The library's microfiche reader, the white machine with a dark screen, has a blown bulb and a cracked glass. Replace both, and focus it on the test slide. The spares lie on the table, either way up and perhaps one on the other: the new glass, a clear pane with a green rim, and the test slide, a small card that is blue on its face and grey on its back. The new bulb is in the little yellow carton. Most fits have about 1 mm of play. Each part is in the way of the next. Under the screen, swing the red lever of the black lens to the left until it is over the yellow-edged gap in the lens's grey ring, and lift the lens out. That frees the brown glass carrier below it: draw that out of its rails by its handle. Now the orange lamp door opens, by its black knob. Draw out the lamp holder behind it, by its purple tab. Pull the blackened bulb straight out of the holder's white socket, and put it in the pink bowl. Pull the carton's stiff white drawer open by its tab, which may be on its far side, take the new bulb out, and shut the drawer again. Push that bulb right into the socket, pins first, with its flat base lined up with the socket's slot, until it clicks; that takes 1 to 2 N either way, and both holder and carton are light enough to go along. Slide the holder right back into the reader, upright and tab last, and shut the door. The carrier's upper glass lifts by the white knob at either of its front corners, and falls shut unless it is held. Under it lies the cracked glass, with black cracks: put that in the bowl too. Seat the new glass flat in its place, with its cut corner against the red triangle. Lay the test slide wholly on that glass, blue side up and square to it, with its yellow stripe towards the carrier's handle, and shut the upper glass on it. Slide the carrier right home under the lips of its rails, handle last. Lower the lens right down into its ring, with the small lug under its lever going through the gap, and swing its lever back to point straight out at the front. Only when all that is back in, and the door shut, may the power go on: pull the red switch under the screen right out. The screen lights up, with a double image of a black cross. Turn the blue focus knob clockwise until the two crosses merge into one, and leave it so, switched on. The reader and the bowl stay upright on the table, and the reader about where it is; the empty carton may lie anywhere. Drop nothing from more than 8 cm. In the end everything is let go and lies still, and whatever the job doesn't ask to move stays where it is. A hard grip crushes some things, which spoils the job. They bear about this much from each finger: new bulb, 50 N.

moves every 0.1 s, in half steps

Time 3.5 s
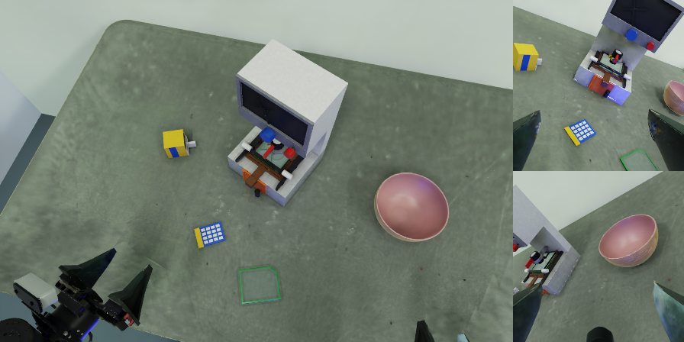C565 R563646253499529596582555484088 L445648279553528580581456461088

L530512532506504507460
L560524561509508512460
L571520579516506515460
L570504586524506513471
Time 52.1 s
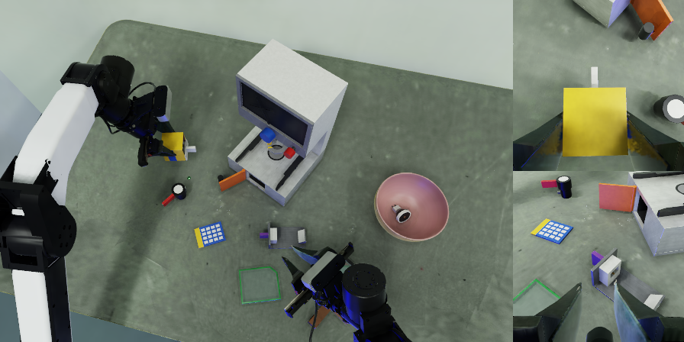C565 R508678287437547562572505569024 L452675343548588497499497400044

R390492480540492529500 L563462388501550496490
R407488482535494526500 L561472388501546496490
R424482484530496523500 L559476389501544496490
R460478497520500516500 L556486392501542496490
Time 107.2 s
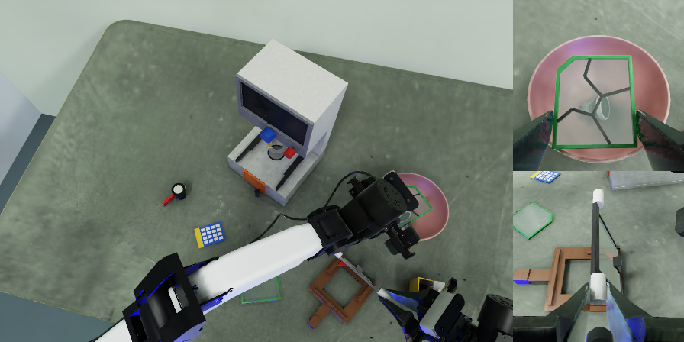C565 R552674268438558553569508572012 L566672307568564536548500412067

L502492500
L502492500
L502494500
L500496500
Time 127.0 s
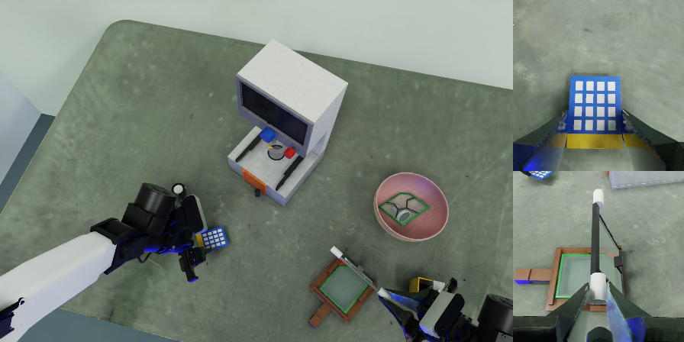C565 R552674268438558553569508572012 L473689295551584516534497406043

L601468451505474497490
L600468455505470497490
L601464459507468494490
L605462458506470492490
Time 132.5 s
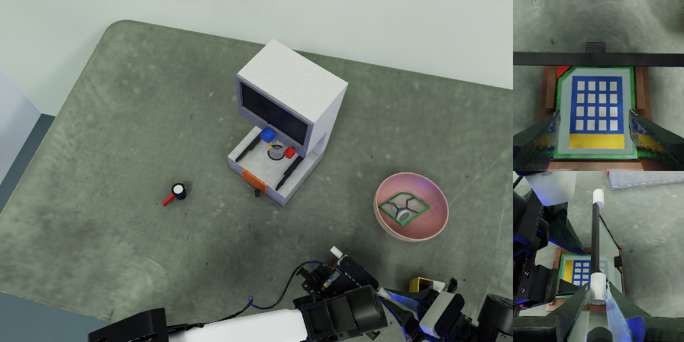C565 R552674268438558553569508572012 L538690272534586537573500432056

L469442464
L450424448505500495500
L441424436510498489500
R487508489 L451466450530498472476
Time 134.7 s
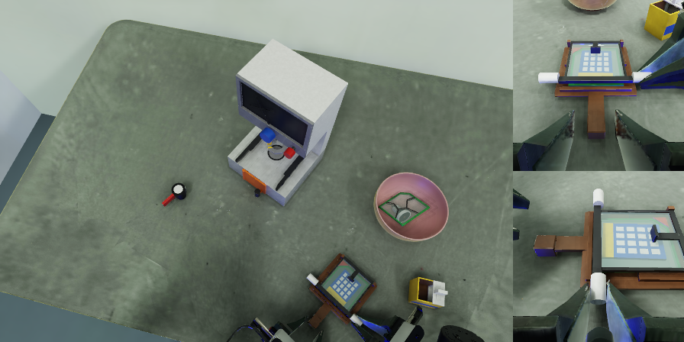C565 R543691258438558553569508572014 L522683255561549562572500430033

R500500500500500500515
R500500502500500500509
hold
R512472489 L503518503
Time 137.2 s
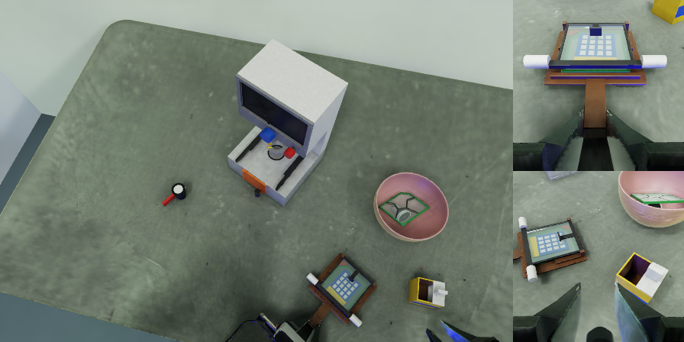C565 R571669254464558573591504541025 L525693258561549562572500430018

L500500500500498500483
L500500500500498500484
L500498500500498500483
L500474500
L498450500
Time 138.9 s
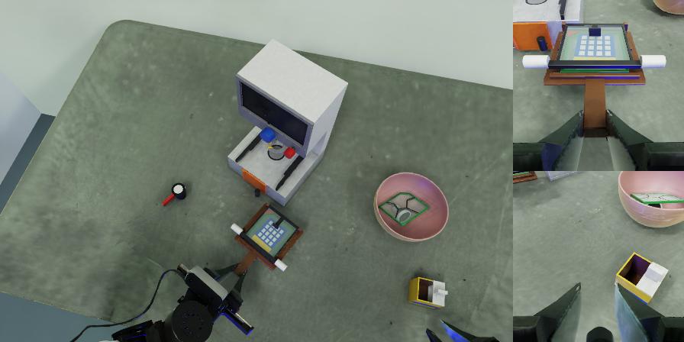C565 R571669254464558573591504541025 L487678281554550568578501437018

L438466548506500490490
L438468548506500492490
L441470545506502492490
L446472540507502494490
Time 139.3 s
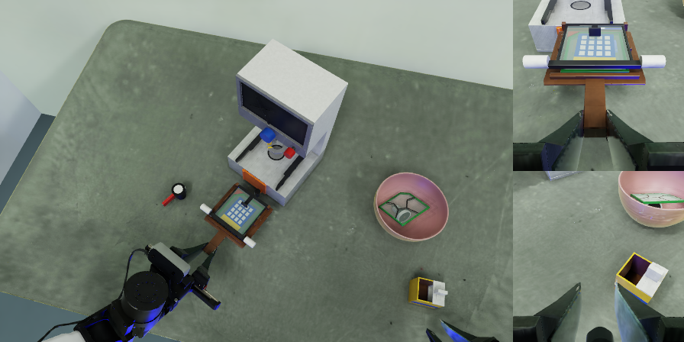C565 R571669254464558573591504541025 L472676291553549569580499440018

L463476534507504494490
L476484529507504494490
L497494521507506494490
L513498518509506494490
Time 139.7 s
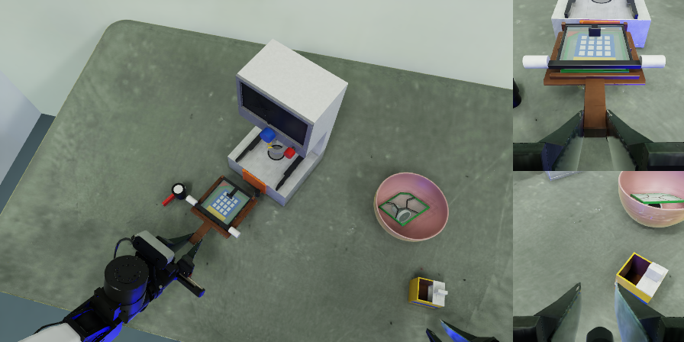C565 R571669254464558573591504541025 L466678295552550569580499440018

L515486513510504491490
L513474509510504491490
L510470508510502491490
L510474508508502492490
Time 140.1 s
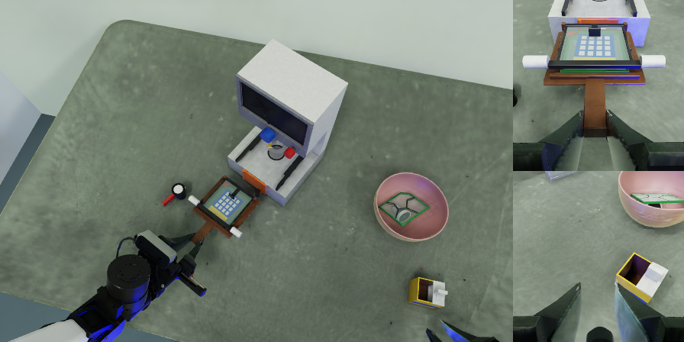C565 R571669254464558573591504541025 L467679295553550569580499439018

L510474508508502492490
L510474508508502492490
L508478506507502494490
L505486503
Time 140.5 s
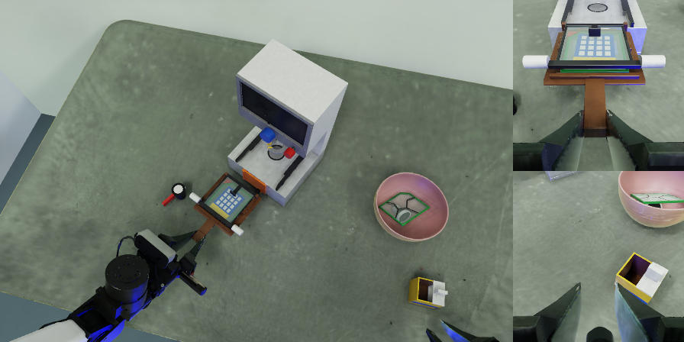C565 R571669254464558573591504541025 L468677296555546570579499439018

L503492503
L502496501
hold
hold
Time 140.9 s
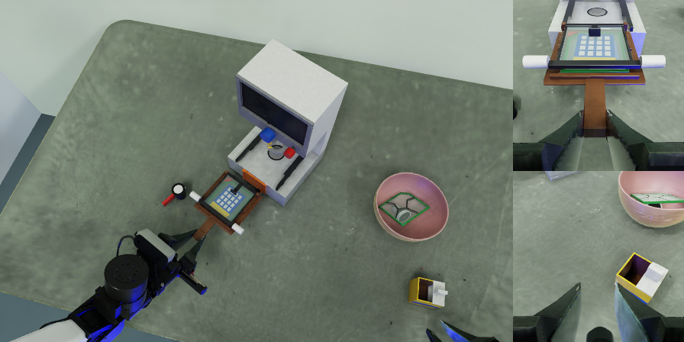C565 R571669254464558573591504541025 L468676296555545570579499439018

hold
L505504503
L508506506
L506506509
L509504510502502500490
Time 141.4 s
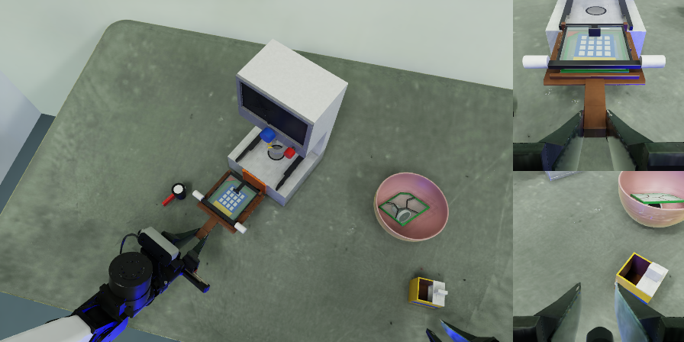C565 R571669254464558573591504541025 L470677297555546570579499438018

L509506510
L506504509
L506504509
L509504510
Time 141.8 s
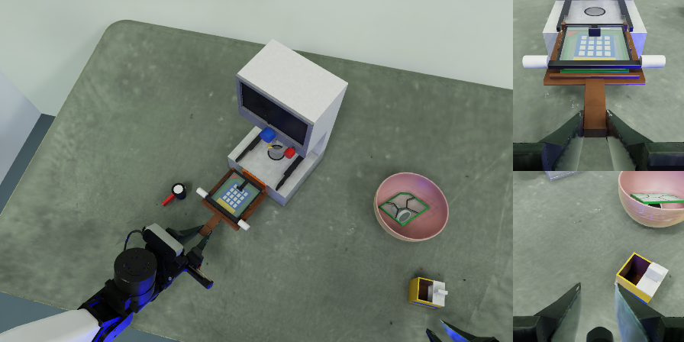C565 R571669254464558573591504541025 L471678299556545570578499438018

L509504510
L509502510
L509502510
L506502509
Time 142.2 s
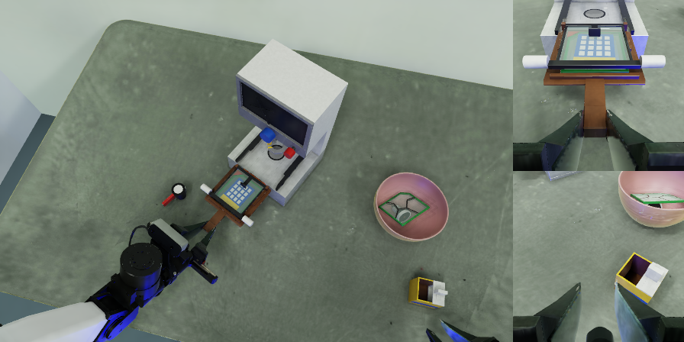C565 R571669254464558573591504541025 L473678301556545570578499438018

L506502509
L509502510
L507504511
L506506509
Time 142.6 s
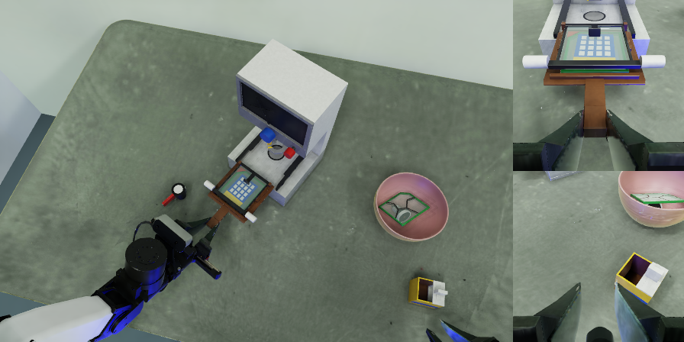C565 R571669254464558573591504541025 L475678303556545570578499438018

L506506509
L506504509
L506506509
L506510509
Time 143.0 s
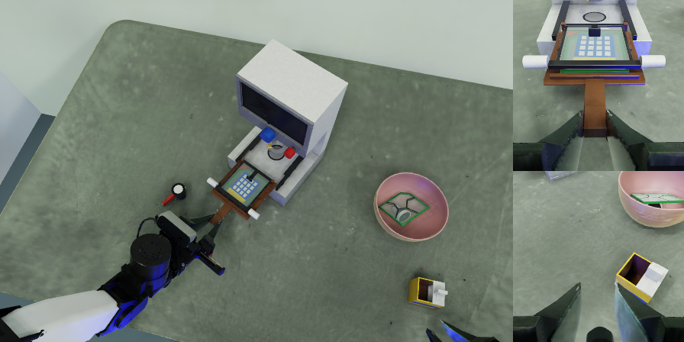C565 R571669254464558573591504541025 L476679305556545570578499438018

L506510507
L506508509
L509506510
L506506509
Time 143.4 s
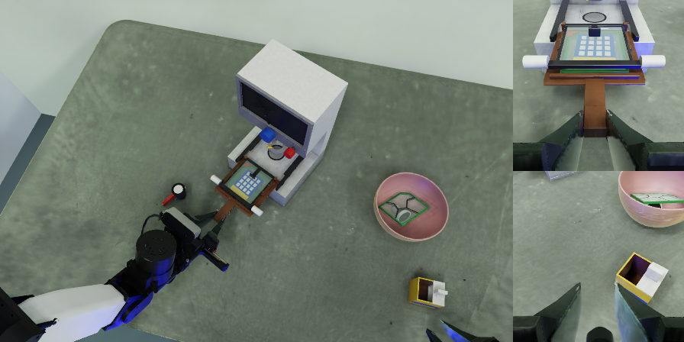C565 R571669254464558573591504541025 L478680307556545570578499438018

L506506507
L506504509
L506506509
L506506509
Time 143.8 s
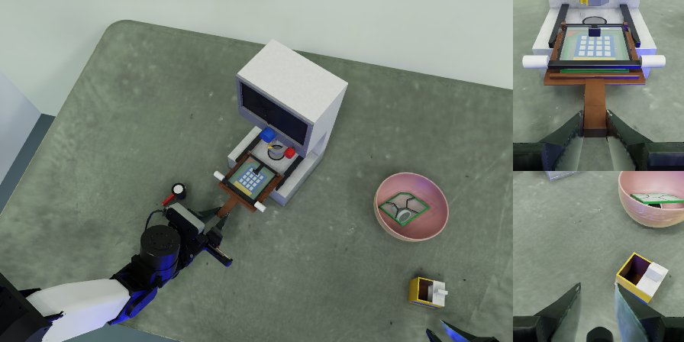C565 R571669254464558573591504541025 L479680309556544570578499438018

L506508509498500500490
L506508507
L506508507
L506504509
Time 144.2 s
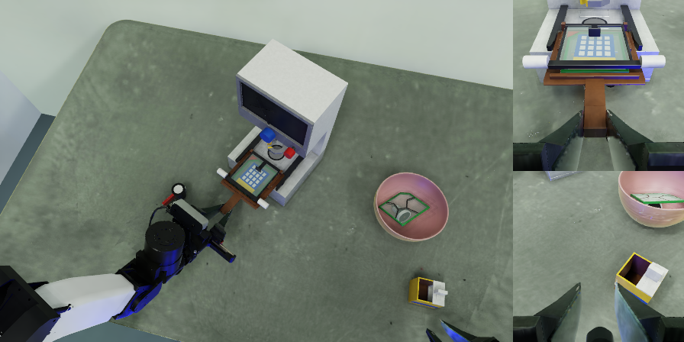C565 R571669254464558573591504541025 L481680311556544570578499438018

L506504509
L506508509500500500490
L506508509
L506504509
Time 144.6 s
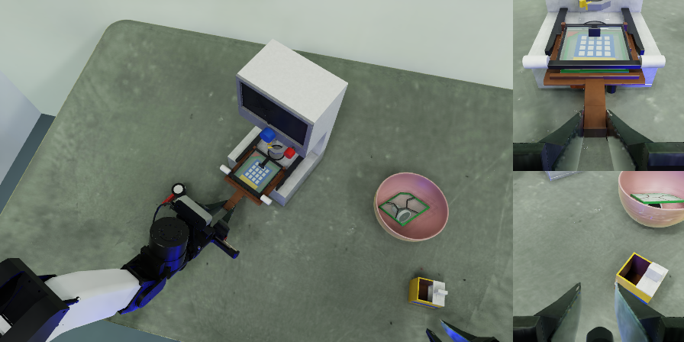C565 R571669254464558573591504541025 L482680313557543570578499438018

L506504509
L509504510500500498490
L506504509
L506504509
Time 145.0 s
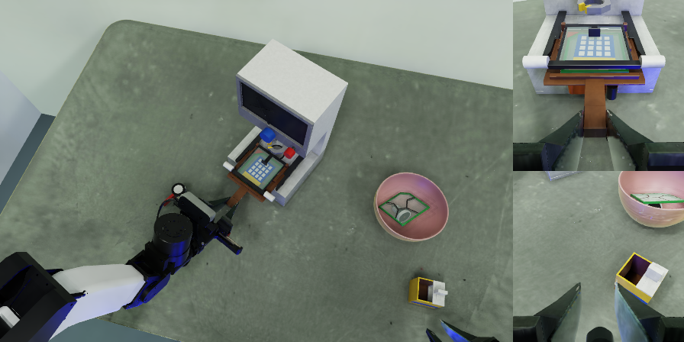C565 R571669254464558573591504541025 L484681315557543570578499437018

L509504510
L507504511
L506504509
L507504511
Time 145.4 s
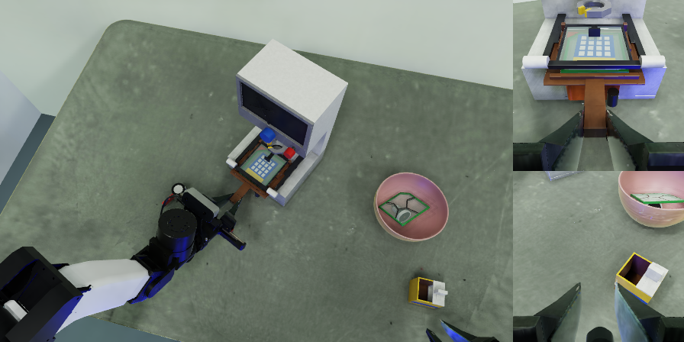C565 R571669254464558573591504541025 L486681317557542570578499437018

L507504511
L506504509
L509504510
L506504509
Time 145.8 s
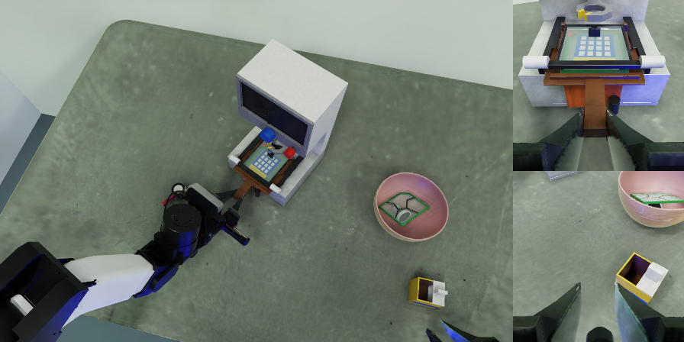C565 R571669254464558573591504541025 L487681320557542570578499437018

L506504509500500500490
L509504510
L509504510
L507504511
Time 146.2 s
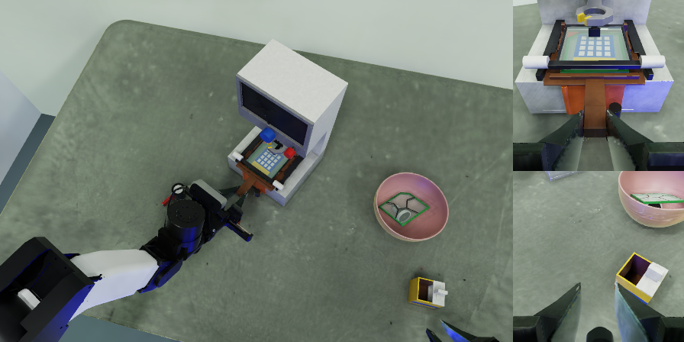C565 R571669254464558573591504541025 L489681322557542571578499437018

L509504510
L506504509
L506504509
L509504510
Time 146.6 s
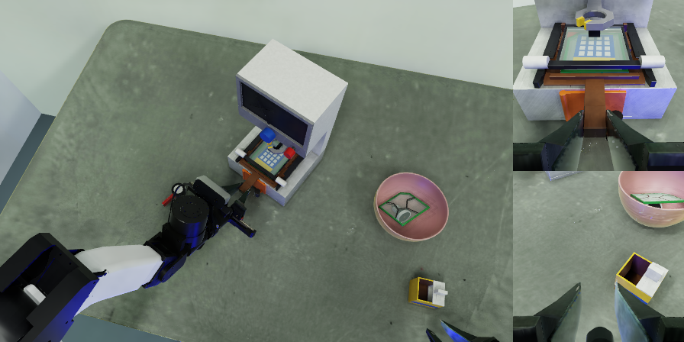C565 R571669254464558573591504541025 L491681324557542570578499437018

L509504510
L509504510
L509504510
L506504509
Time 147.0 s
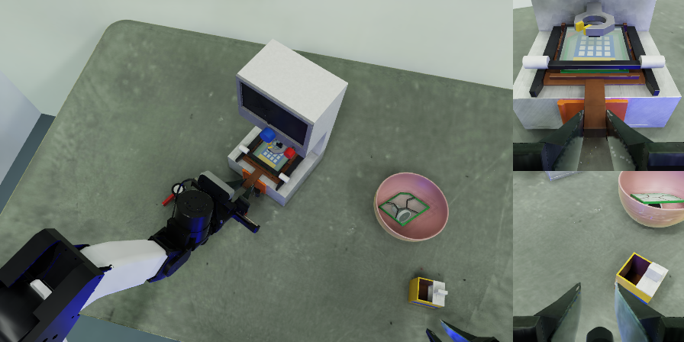C565 R571669254464558573591504541025 L492681326557542570578499437018

L506504509
L509504510
L509504510
L509506510
